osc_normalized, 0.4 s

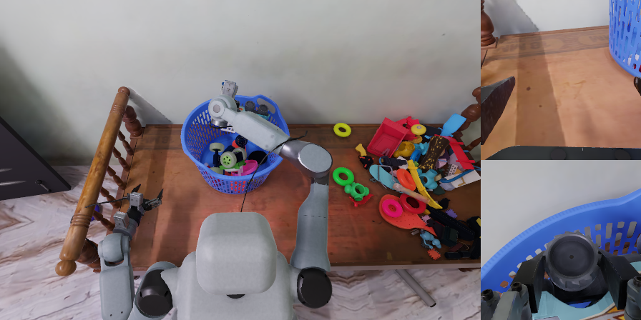R 760 14 325, 77 -9 -63, -23 -96 -14, 47. L 422 354 150, 94 -21 -27, -21 -98 0, 101. Camera -100 9 1152, 55 -3 -84, -2 -100 3

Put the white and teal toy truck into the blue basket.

[0.122, 0.076, -0.260, 0.046, 0.053, -0.015, 0.97, 0.000, 0.000, 0.000, 0.000, 0.000, 0.000, -1.00]
